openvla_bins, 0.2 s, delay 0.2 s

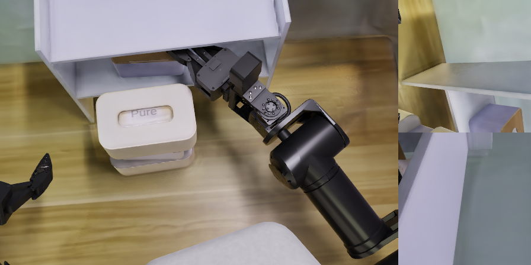R -63 -195 917, -71 -67 22, 70 -69 18, 3. L -322 25 914, 19 -62 76, 97 23 -6, 92. Camera 1124, 0 -26 -96

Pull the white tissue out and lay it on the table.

143 142 123 128 128 128 0 128 128 128 128 128 128 255
